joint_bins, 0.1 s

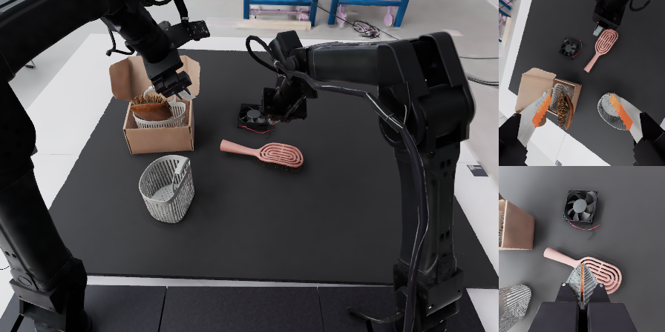R joints 29 118 93 -35 0 21, 466 -74 130, 45 20 -87, 9 -98 -18, 0. L joints -17 96 100 -60 10 52, 391 123 288, 45 -34 -83, -88 -34 -33, 89. Camera -206 0 627, 71 -2 -70, -1 -100 2

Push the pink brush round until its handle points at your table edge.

129 137 141 124 128 137 0 127 134 139 119 134 117 254
